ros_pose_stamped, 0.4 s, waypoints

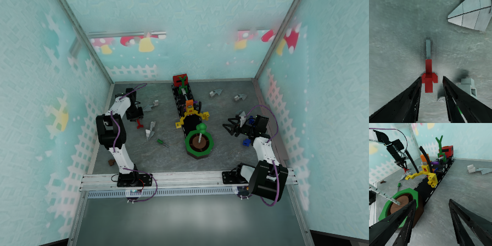R 280 -241 156, 59 74 -33, 70 -67 -25, 60. L 378 314 54, 4 -1 -100, 29 -96 2, 38. Camera -148 6 953, 48 0 -88, -2 -100 -1
right_pose: {position: {x: 0.2803, y: -0.2414, z: 0.1560}, orientation: {x: -0.777, y: -0.254, z: -0.482, w: 0.316}}
right_gripper: {position: 0.0600}
left_pose: {position: {x: 0.3780, y: 0.3143, z: 0.0541}, orientation: {x: 0.989, y: 0.146, z: 0.020, w: 0.006}}
left_gripper: {position: 0.0384}

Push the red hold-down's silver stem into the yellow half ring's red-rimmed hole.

right_pose: {position: {x: 0.2804, y: -0.2414, z: 0.1561}, orientation: {x: -0.776, y: -0.254, z: -0.483, w: 0.316}}
right_gripper: {position: 0.0594}
left_pose: {position: {x: 0.3768, y: 0.3192, z: 0.0466}, orientation: {x: 0.989, y: 0.144, z: 0.021, w: -0.002}}
left_gripper: {position: 0.0383}
